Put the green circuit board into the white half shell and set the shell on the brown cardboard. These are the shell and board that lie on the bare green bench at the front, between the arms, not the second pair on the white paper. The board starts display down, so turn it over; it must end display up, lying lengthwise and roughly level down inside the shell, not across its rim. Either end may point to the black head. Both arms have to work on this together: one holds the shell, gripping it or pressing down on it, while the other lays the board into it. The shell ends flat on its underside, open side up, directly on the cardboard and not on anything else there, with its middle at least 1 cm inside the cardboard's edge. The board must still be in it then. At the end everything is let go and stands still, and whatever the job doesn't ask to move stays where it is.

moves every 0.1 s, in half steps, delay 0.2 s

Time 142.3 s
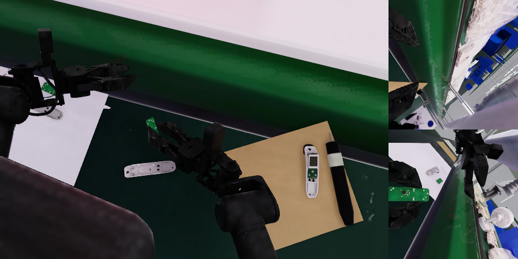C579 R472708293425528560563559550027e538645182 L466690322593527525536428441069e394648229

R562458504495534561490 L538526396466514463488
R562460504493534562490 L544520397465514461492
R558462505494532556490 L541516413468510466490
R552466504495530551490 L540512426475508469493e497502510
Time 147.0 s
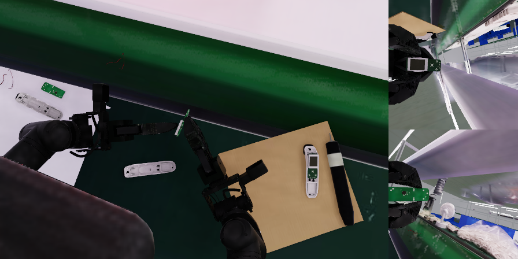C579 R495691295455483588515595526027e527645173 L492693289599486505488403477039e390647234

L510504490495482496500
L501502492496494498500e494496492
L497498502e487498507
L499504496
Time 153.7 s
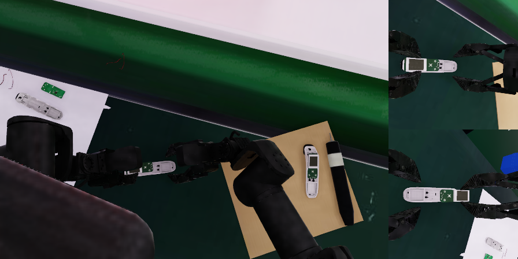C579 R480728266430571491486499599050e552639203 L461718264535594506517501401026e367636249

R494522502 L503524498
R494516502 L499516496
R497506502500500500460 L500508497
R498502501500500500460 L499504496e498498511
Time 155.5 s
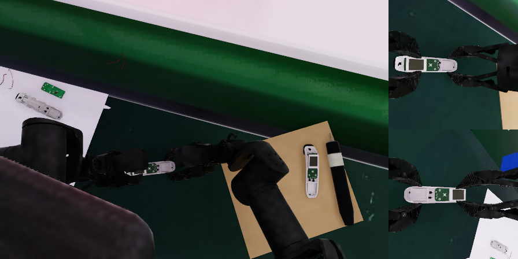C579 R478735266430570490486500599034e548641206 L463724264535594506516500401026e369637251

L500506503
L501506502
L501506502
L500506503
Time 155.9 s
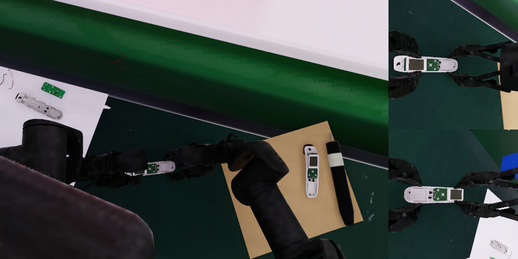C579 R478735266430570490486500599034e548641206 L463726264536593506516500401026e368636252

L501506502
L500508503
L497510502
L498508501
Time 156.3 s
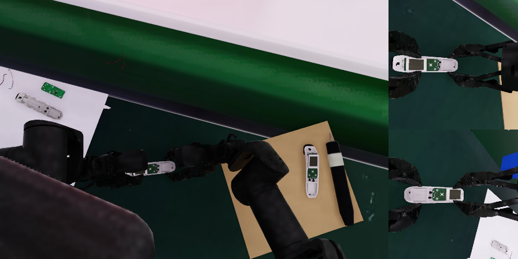C579 R479735266430571490487500599034e548641206 L463727264536593506516500401026e368636252

L498506501
L500500500
hold
hold
hold
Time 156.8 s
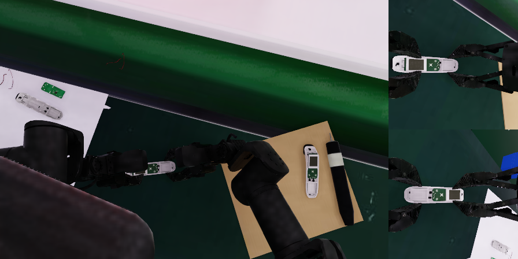C579 R479735266430571490487500599034e548641206 L463728264536593506515500401026e368636252

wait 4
L500498500500500500514
L500496500500500500509
L500472500500500500519
L502448503502500499514
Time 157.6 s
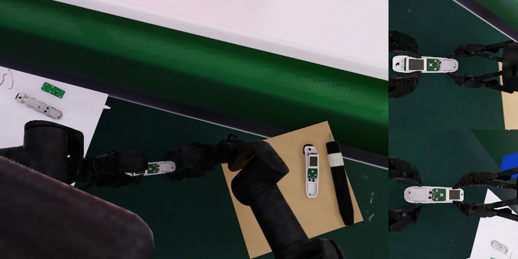C579 R478735266430570490486500599034e548640206 L463727264536593506515500401030e368636252

R503502500 L506442505500500497514
R503502500 L504452505502500499508
L504474505502500499505
L507488500
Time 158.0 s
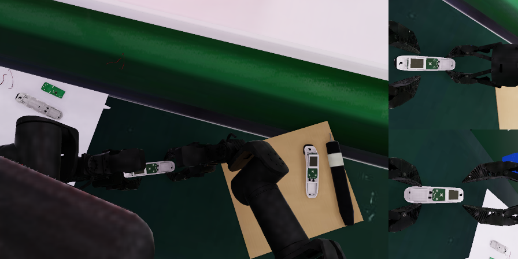C579 R478734266430570490486500599034e548640206 L462719264536593506515500401047e368636252

L504496499
L504498499
hold
hold
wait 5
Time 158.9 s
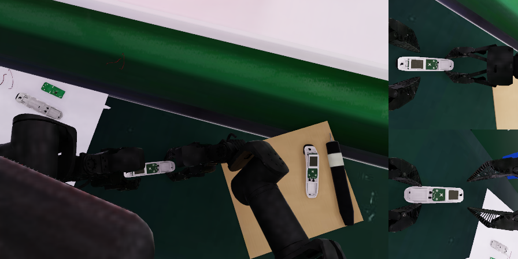C579 R478735266430570490486500599034e548640206 L463717264536593506515500401050e367635251

R504494499 L482492503
R508486497 L466486505
R527474490 L433476507
R546468481500502500490 L413466506
R579474472500512500490 L420472506
R597478467500520500490 L441480504
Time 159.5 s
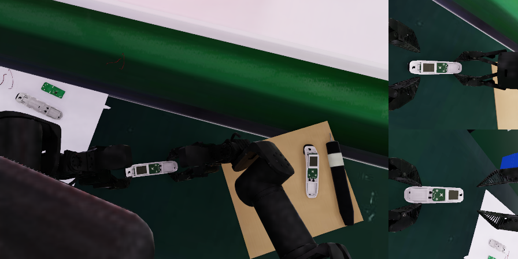C579 R482731265430571491487500599034e552639203 L455713265537593506515500401050e360629252

R614492457499534498490 L469490498
R616498455497542500490 L486498498
R620506447496546501490 L498502497
R618506451497548500490
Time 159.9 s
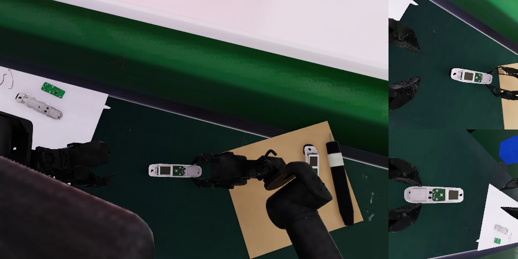C579 R501727261429570505505499600034e562632190 L446709266537593506515500401050e351619252

R617506447497548500490
R614506447497548500490 Le499496513
R617508447496548498490 Le499494516
R614508447497546500490 L496500505
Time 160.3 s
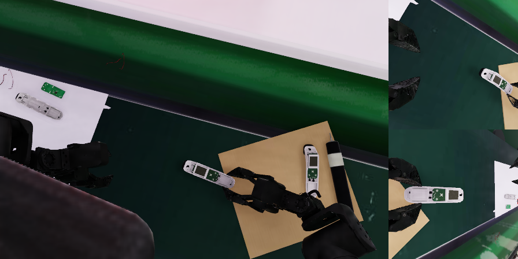C579 R525727255435570529540499592034e569622175 L446709265537593506515500401050e351619253

R604512449497538500490
R595520453496532501490
R570522467497520500490
R550526476497510500490
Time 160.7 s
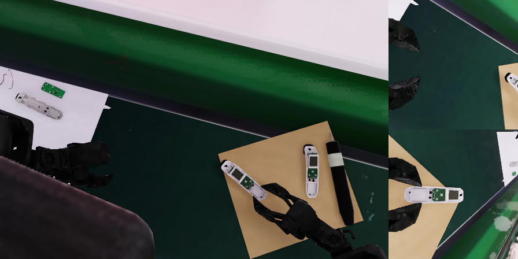C579 R548728247446570547565499576034e571615166 L446709266536593506515500401050e351618254

R522522489
R513520501
R504512505
R500508503
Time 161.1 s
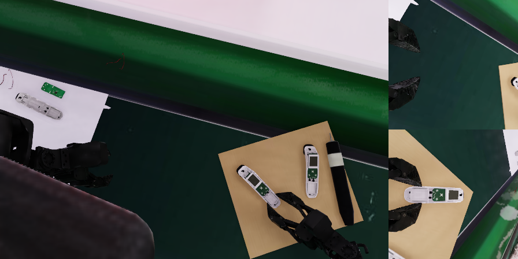C579 R557732242450571549570500571034e569618166 L445709266536593506515500401050e351618254

R497502500
R496500498
R494500499
R494500499
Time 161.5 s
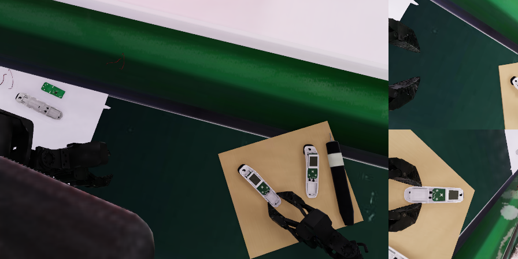C579 R558734243450571550571500571034e568619167 L445709266536593506515500401050e351618254

R496500498
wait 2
R499500498500500500518
R500500500500500500518
R500500500500500500516
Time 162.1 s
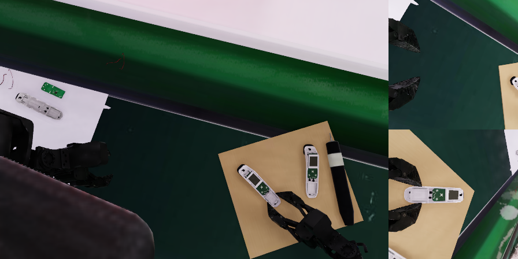C579 R557734243450571550570500571035e568619167 L445709266536593506515500401050e351618254

R500500500500500500508
hold
hold
hold
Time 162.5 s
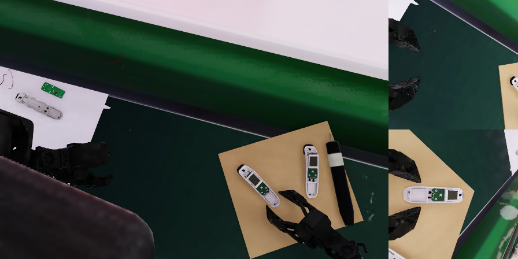C579 R557734243450571550570500571050e568619167 L445709266536593506515500401050e351618254

hold
R496490505504500502500
R490480510507500507500
R485462516512500513500
R479448522517502517500
R484458519515502514500
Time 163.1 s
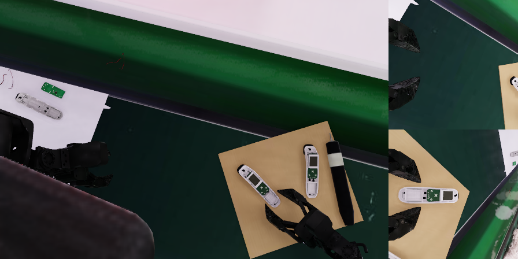C579 R555730244447566552570500571051e568620167 L445709266536593506515500401050e351618254

R487474509509500509500
R495488506
R500496503
hold
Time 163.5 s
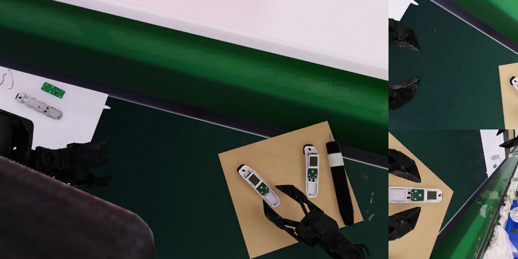C579 R552723247442557558570500571051e567620167 L445709266536593506515500401050e351618254

hold
hold
hold
hold
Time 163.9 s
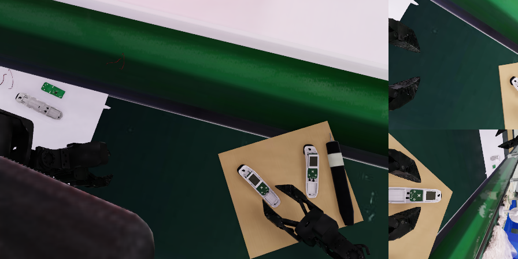C579 R552722247442557558570500571051e567620167 L445709266536593506515500401050e351618254

hold
hold
hold
hold
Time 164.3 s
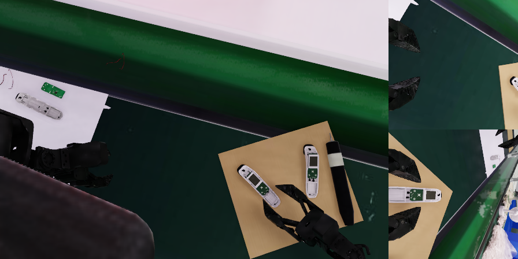C579 R552722248442557558570500571051e567620167 L445709266536593506515500401050e351618254

hold
hold
hold
hold
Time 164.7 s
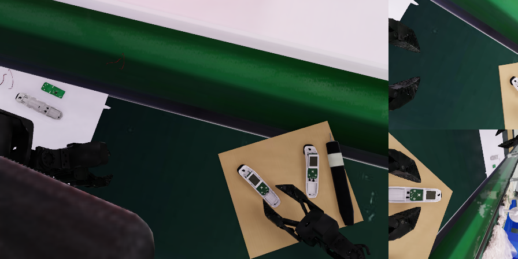C579 R552722248442557558570500571051e567620167 L445709266536593506515500401050e351618254

done
